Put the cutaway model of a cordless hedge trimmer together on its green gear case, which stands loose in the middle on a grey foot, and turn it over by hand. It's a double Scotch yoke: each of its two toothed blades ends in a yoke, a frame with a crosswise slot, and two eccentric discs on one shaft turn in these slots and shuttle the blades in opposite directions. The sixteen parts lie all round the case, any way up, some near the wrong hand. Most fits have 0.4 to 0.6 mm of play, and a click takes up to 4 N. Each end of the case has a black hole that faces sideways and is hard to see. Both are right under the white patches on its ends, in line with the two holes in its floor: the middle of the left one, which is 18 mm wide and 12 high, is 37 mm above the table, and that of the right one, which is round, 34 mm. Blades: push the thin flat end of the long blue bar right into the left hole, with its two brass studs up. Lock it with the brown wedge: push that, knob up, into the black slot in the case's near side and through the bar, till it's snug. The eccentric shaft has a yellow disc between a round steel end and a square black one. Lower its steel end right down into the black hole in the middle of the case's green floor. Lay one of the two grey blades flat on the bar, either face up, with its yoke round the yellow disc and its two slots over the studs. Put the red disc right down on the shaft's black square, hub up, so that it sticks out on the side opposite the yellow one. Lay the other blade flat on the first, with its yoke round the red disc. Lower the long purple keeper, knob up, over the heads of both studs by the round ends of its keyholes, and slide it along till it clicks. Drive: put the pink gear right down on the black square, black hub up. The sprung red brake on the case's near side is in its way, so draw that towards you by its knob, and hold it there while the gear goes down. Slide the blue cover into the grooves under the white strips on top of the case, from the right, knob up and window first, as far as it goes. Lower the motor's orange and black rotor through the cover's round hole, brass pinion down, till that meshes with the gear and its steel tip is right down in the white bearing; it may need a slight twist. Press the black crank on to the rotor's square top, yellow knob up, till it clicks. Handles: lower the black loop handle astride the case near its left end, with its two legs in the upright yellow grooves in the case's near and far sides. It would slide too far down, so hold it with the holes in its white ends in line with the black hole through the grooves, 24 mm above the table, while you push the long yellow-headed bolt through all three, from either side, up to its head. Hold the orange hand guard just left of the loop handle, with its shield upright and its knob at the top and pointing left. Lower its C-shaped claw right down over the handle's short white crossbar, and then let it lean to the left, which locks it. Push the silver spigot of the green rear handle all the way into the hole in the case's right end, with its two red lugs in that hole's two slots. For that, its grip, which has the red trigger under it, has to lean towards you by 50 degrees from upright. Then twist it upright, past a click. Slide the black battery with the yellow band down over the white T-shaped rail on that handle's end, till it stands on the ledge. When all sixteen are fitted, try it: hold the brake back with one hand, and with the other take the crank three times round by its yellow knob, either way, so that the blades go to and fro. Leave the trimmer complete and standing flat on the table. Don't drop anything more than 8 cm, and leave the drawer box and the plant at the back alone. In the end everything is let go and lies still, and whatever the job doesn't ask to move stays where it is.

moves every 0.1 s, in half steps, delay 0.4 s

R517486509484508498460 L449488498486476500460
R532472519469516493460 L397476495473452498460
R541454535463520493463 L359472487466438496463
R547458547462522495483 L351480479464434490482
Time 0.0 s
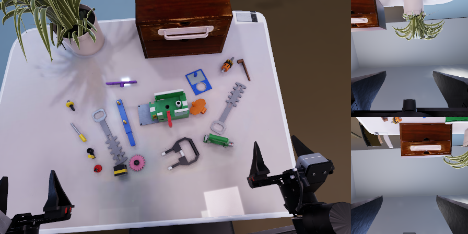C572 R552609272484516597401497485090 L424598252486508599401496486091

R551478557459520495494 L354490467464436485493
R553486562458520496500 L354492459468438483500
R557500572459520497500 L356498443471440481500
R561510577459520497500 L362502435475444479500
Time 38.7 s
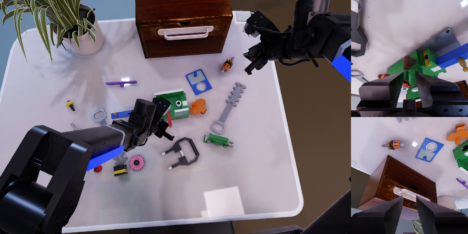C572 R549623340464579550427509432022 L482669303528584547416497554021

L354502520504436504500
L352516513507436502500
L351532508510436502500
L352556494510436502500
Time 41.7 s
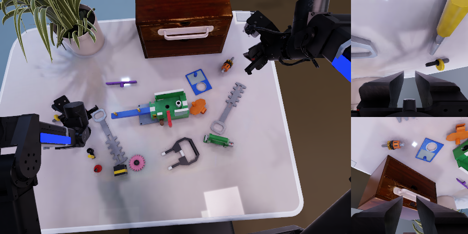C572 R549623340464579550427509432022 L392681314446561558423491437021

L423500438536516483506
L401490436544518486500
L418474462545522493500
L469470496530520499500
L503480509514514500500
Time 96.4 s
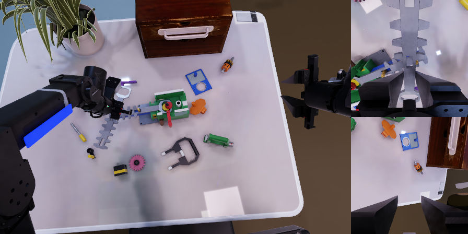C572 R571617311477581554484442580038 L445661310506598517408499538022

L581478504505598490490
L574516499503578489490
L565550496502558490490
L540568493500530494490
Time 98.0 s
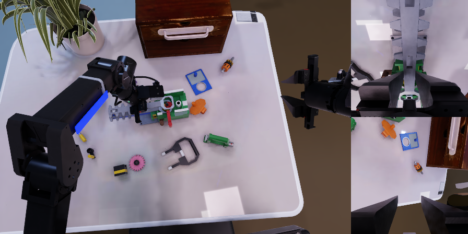C572 R571617311477581554484442580038 L469667315526596505482500598022

hold
L497506497499498501490
L494510497
L493512498
L494514500
L496514501
L497514500
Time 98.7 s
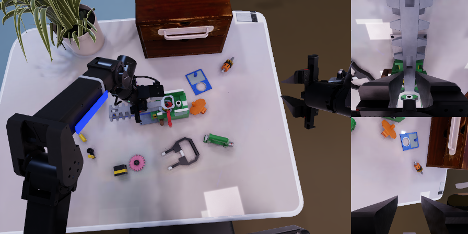C572 R571617311477581554484442580038 L469667315526596505482500598022

L497514500
L497514500
L497514500
L499514499
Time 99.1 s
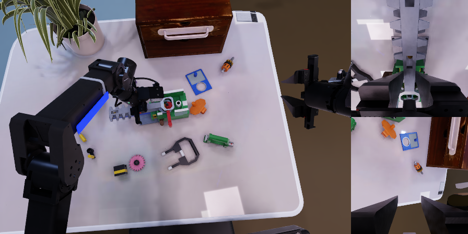C572 R571617311477581554484442580038 L469669315526596504482501598022

L499514499
L500512500
L503508500
L506506500
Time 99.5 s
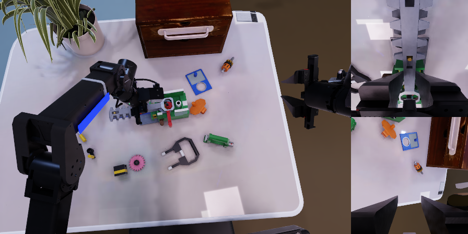C572 R571617311477581554484442580038 L469671315526596505482500598022

L507502502
L507502502
L504504502
L501504501
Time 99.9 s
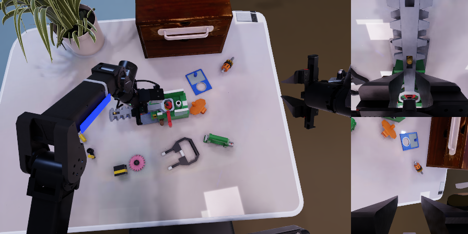C572 R571617311477581554484442580038 L469673315526596505482500598022

L497508500
L494510500
L495514494
L493516493498500504490
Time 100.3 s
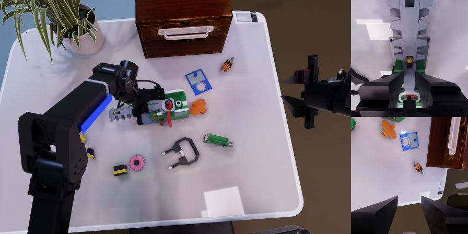C572 R571617311477581554484442580038 L470673315526596505482500598022

L495510494
L495508494
L495508494
L495508494
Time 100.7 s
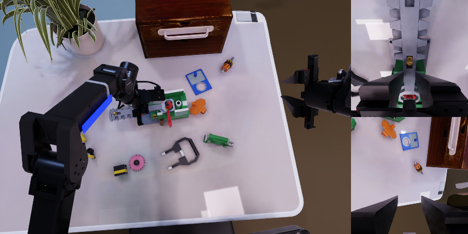C572 R571617311477581554484442580038 L470674315526596505482500598022

L495508494
L495506494
L495506494
L496506496
L496506496
L499502499499500501517
L500500500500500500517
R508514529 L496480498499500499513
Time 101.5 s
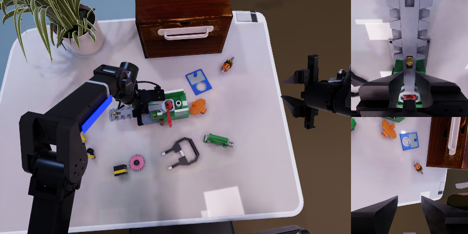C572 R571617311477581554484442580038 L470674315526596505482500598022

R515528560 L497450506
R520538580 L481434521507482496500
R522538581 L468428539514462498500
R514522550 L453446561520436498500
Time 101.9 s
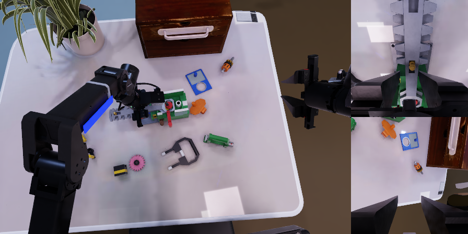C572 R571618312477581553484443581038 L468676313524597503482501598038

R506506521 L448462576524418496500
R501494507 L447478580527408491500
R501496507 L445484582530406485500
R501496504 L445500582535408481500
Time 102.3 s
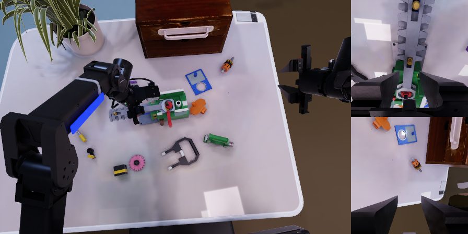C572 R574625323477582553485443581038 L464668315522597509468498595038

R501498504 L442514579537408478500
L441528572539410471500
L439540563541412467500
L446546565538426470500
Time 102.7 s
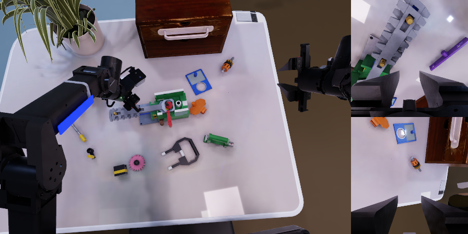C572 R574625325477581553484443581038 L451668328510593534420487558038

L454544571535440473500
L477518554525466482500
L491490534516486491500
L499472528513496496500
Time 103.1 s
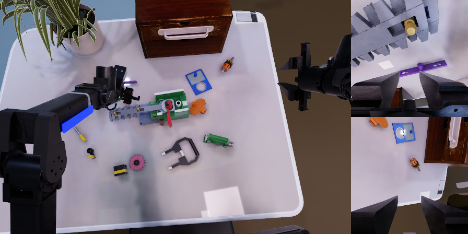C572 R574625325477581554484442580038 L442677335501585552401492514038

L501474524511498498500
L501476521509498497500
L501476521509500497500
L501480516507500499500
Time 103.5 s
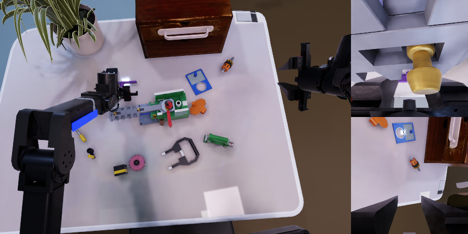C572 R574625325477581554484442580038 L437685340496580559400500493038

L500486508
L500490506
hold
hold
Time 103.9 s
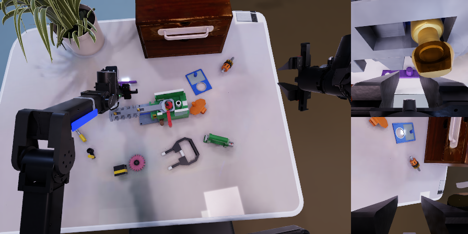C572 R574625325477581554484442580038 L437683342496579561400501493038

hold
L500510506
L498518513
L498522513
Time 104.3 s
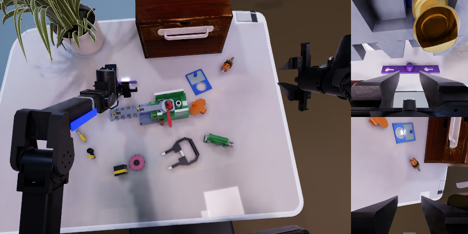C572 R574625325477581554484442580038 L437682343496578563400501493038

L497524503
L499520501
L500518506
L500520506
L500520506
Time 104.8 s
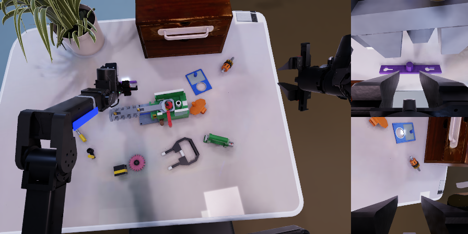C572 R574625325477581554484442580038 L437683345496577563400501493038

L500518503
L500514500
L500510497
L500510497
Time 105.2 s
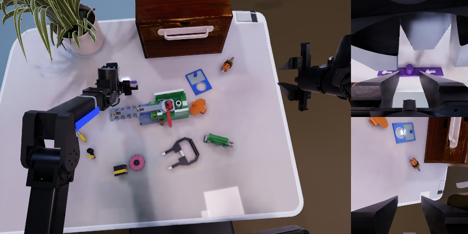C572 R574625325477581554484442580038 L437685347496577563400501493038

L500508497
L500508497
L499508496
L499504499
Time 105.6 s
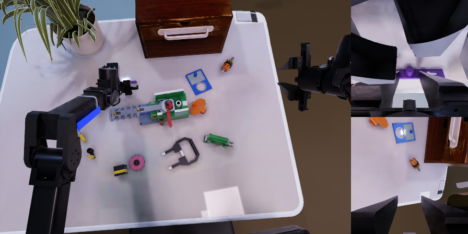C572 R574625325477581554484442580038 L437686348496577563400501493038

hold
hold
hold
L500502500500500500469
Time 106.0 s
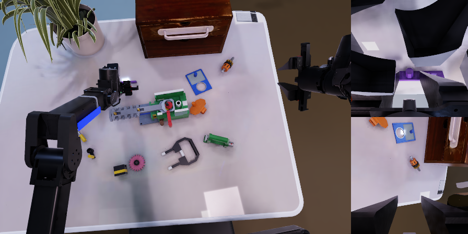C572 R574625325477581554484442580038 L437687347496578563400501493038

L500500500500500500469
L500480500500500500481
L500460500500500500494
L506432497502516514494
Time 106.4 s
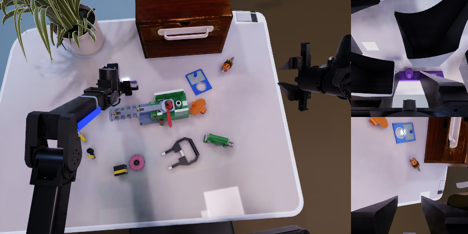C572 R574625325477581554484442580038 L437687347496578563400501492032

L511412500506534530494
L520408498507552548490
L526410495508562561490
L526412487508566567490
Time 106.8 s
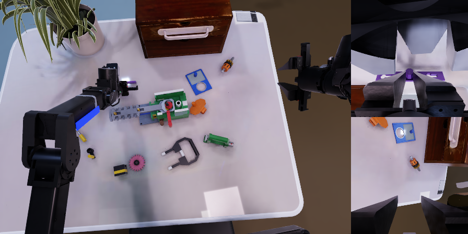C572 R574625325477581554484442580038 L437682346496579562400499494013

L523412484509568568490
L520412481508566570490
L522412479508564570490
L522418474506564571490
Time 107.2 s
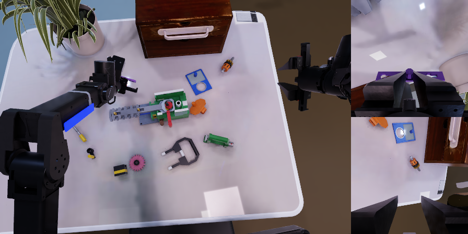C572 R574625325477581554484442580038 L440669345494576565407472524013

L521422469505564572490
L518444469505562572490
L518462469506562574490
L519494468505560575490
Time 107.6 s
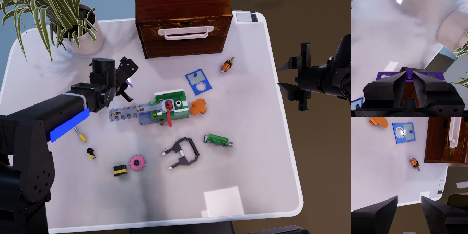C572 R574625325477581554484442580038 L444652339491570571449436557013

L519514471503558577490
L519526471503556577490
L517532468505556578490
L515538461503554579490
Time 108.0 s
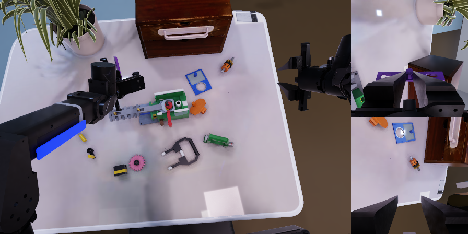C572 R574625325477581554484442580038 L447647332489565575506425565013

L515534458503554579490
L513526455503552579490
L510522452502550581490
L507516455502544575490
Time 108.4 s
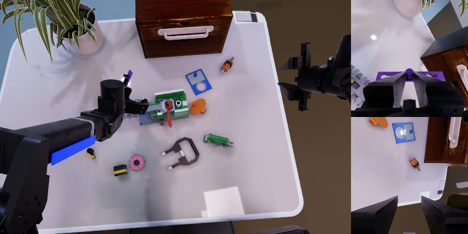C572 R574625325477581554484442580038 L450654325488559580560441553013

L507512458501538568490
L505522473501526545490
L503536486503514527490
L502524493502506511490
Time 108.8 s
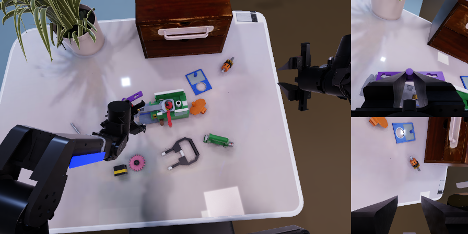C572 R574625325477581554484442580038 L451661316487554583593478528013

L501504499
L503490503
L501492501
L501494499
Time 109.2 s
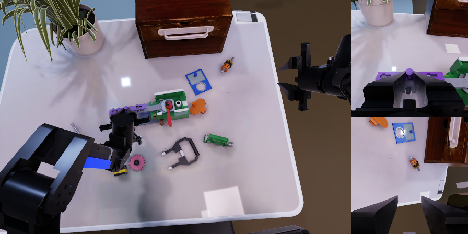C572 R574625325477581554484442580038 L451667312486551585598498517013

L501494499
L501496499
hold
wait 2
L500498500
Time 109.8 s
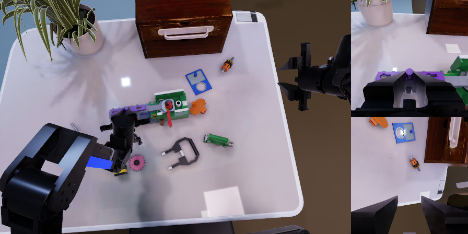C572 R574625325477581554484442580038 L452666312487550585599498517013

hold
L500502500
L500506500
L500508500
L500510500
L500510500
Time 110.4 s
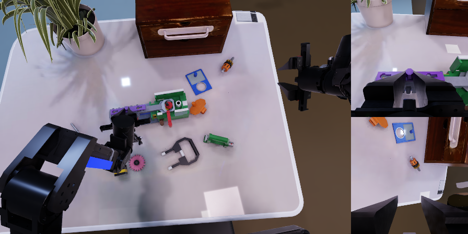C572 R574625325477581554484442580038 L452666312487550586599498517013

L500510500
L500512500
L500512500
L500514500
L500516500
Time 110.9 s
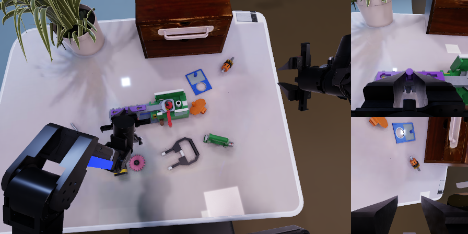C572 R574625325477581554484442580038 L452667312487550586599498517013

L500520497
L500520494497502500490
L502512496
L501508499
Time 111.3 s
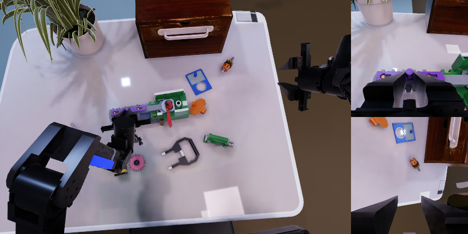C572 R574625325477581554484442580038 L451669312486550586598498517014

L500510497
L500508497
L500508497
L500508497
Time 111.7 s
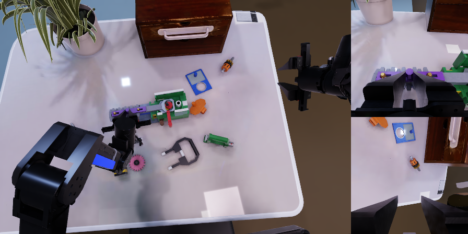C572 R574625325477581554484442580038 L452670312486549586599498517014

L500508497
L500508497
L500508497
L499508496
L499508496
L499506496
L500504497
L500504497
L500504497
L500504497
L500504497
L500504497
L500504497
L499504499
L499504499
L500500500
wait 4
L497500497503498500490
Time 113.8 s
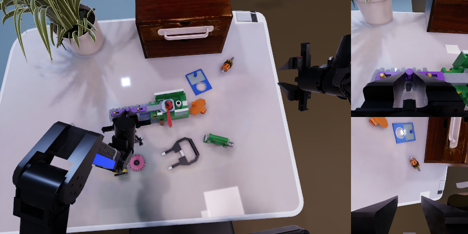C572 R574625325477581554484442580038 L452670312486549586599498517014

L493500496
L490500495
L487500495501498501490
L483500502
L481500507501496501490
L480500505501494501490
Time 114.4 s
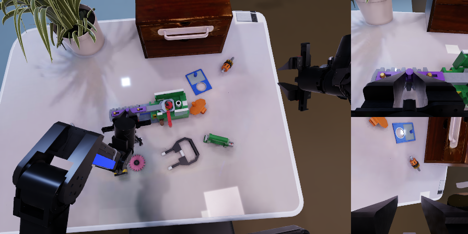C572 R574625325477581554484442580038 L451670312486549586599498517013

L480500502501494504490
L476500501501492504490
L473502495501492504490
L471502489501492504490
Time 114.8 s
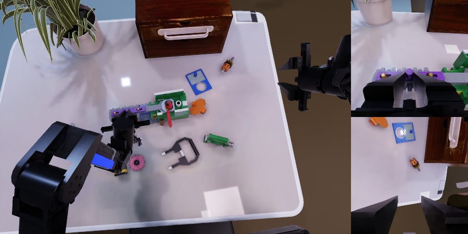C572 R574625325477581554484442580038 L451670312487549586599497516013

L471502489501492504490
L468502492500490506490
L465502492500490506490
L462502497500488506490
L460502502500488506490
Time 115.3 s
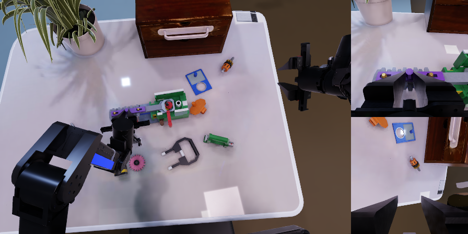C572 R574625325477581554484442580038 L451670312488549587599497516013

L458502499498486507490
L456504497498486507490
L456504492498484507490
L455504487498484507490
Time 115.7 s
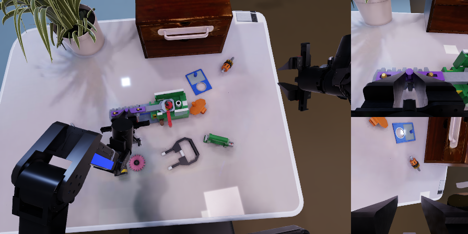C572 R574625325477581554484442580038 L451670312488549587599497515013

L452504487500484508490
L451504489500482508490
L451504491500482508490
L451502494498482510490
L451504494498482510490
L451504491498482510490
L451504491498482510490
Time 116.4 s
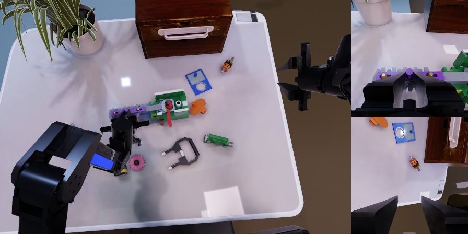C572 R574625325477581554484442580038 L451670312489549587599497515013

L451504491498482510490
L451504491498482510490
L451504491498482510490
L451504491498482510490
L451504491498482510490
L456504492498484507490
L462502492498486507490
L469502493500488506490
L475502494500490506490
L479500495500490503490
L485500495500492503490
L490500495500494503490
L486500494500494503490
L480500494500492503490
L476500498500492503490
L472500502500492503490
L472502505500492503490
L469502502500490506490
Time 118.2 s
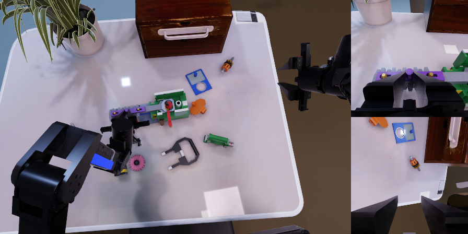C572 R574625325477581554484442580038 L451670312488549587599497515014

L467502500500488506490
L468502495500488506490
L465502489500488506490
L466502488500488506490
L464502488500486506490
L461502490500486506490
L458502496498484507490
L455502501498484507490
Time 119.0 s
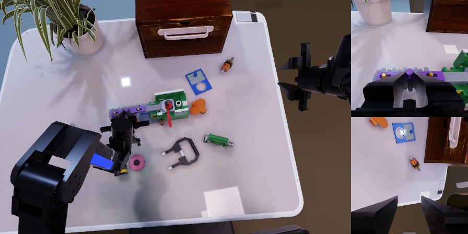C572 R574625325477581554484442580038 L451670312489549587599497514014

L455504501498484507490
L458504499498484507490
L456504497500484508490
L456504492500484508490
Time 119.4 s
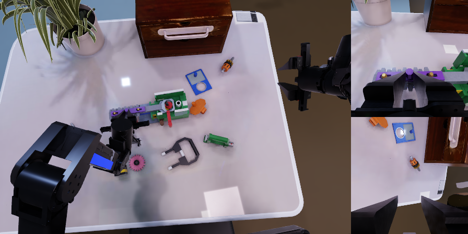C572 R574625325477581554484442580038 L450670312488549586599497515014

L454504486500482508490
L455504485500482508490
L461506488498484507490
L462506489498484507490
L462506492498484507490
L461504496498484507490
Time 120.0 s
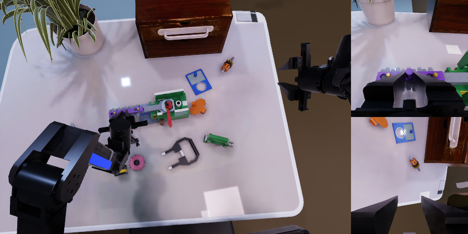C572 R574625325477581554484442580038 L448670311486549586599498517013

L462506495498484507490
L461506493498486507490
L461506493498486507490
L462504495498486507490
L462504495498486507490
L461506493498486507490
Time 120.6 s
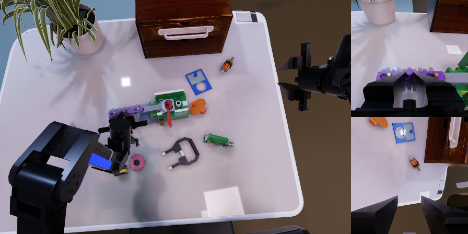C572 R574625325477581554484442580038 L448670311486549586598498517013

L461506493498486507490
L462506492498486507490
L479504495498492504518
L493502498501498501518
R492482471 L498492483501498501514
R483464444 L508480468
R481456424 L514488454491496484500
R480464420 L518492455485492470500
R486484447 L524502470479480448500
R494496476 L521528472467472435500
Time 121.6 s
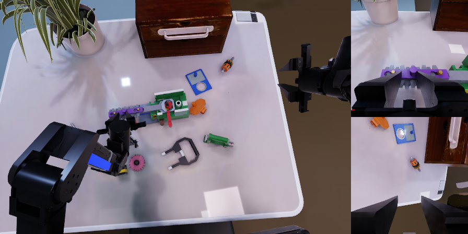C572 R573622321477581554484442580038 L447672307484552584598501518030

R499504493 L519534465457462434500
R499502496 L517526459452456435500
L520512451452450441500
R499502496 L519506447452444443500
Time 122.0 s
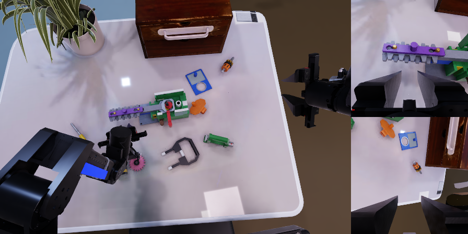C572 R571616311477581554484442580038 L450675297490568572596488525030

L520494443451440450500
L519484441449438455500
L520470440449436460500
L522464438447434464500
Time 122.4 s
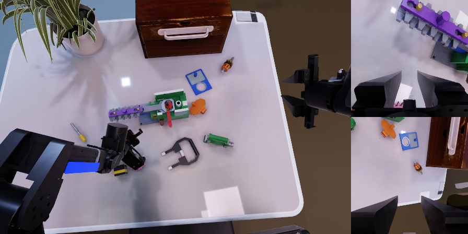C572 R571617311477581554484442580038 L452683283504592538574472561030

L528480451457442472500
L531500463464450479500
L523504489483470488500
L517498509499484493500
